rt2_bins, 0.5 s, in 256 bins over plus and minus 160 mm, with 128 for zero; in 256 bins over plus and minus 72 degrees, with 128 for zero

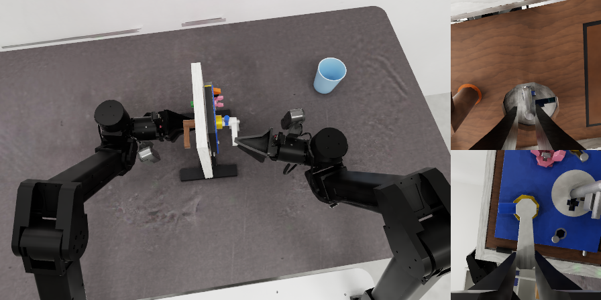R 381 -63 164, 29 96 6, 15 2 -99, 16. L 459 28 123, -6 -100 1, 18 -2 -98, 17. Camera 149 -6 747, 35 -4 -94, -14 -99 -1

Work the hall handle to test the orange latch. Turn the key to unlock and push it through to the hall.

0 128 128 128 128 128 128 255 129 131 128 128 127 128 255
